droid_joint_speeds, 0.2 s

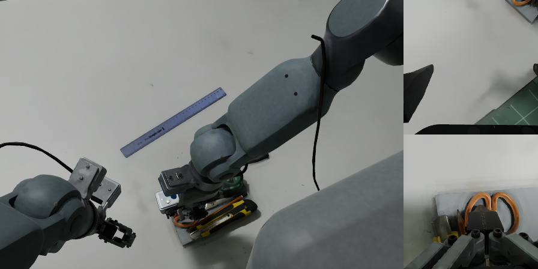R joints -1 87 -99 66 68 -28 -4, 354 91 31, 3 26 -97, 100 -8 1, 0. L joints -18 -29 101 -105 -70 31 -2, 357 240 174, 15 -21 -97, -80 -60 0, 101. Camera 2 215 1124, 42 -21 -88, -44 -90 0

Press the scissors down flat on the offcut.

[-0.05, 0.03, 0.02, -0.09, -0.04, 0.00, -0.03, 1.00, 0.00, 0.00, 0.00, 0.00, 0.00, 0.00, 0.00, 0.00]
